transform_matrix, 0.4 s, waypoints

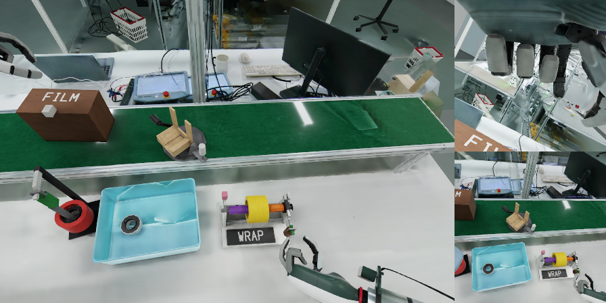R 299 -220 146, 93 7 -37, -8 100 0, 41, tips 30 83 194, 32 140 197, 32 113 125, 3 132 142, -23 143 118. L 598 468 483, 51 -69 -51, 81 59 0, 43, tips -21 89 196, -24 145 202, -19 114 125, -3 124 104, 16 127 84. Camera 154 25 818, 56 -4 -83, 1 -100 6
right matrix: -0.371 -0.079 0.925 0.299 -0.028 0.997 0.074 -0.220 -0.928 0.002 -0.372 0.146; gripper: 0.041; thumb: 0.030 0.083 0.194; index: 0.032 0.140 0.197; middle: 0.032 0.113 0.125; ring: 0.003 0.132 0.142; little: -0.023 0.143 0.118
left matrix: -0.304 0.807 0.506 0.598 0.412 0.591 -0.694 0.468 -0.859 -0.002 -0.512 0.483; gripper: 0.043; thumb: -0.021 0.089 0.196; index: -0.024 0.145 0.202; middle: -0.019 0.114 0.125; ring: -0.003 0.124 0.104; little: 0.016 0.127 0.084

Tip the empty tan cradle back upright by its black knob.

right matrix: -0.372 -0.076 0.925 0.300 -0.026 0.997 0.071 -0.219 -0.928 0.002 -0.373 0.146; gripper: 0.047; thumb: 0.029 0.084 0.194
left matrix: -0.109 0.986 0.123 0.654 0.620 0.164 -0.767 0.333 -0.777 -0.007 -0.630 0.417; gripper: 0.048; index: -0.024 0.143 0.201
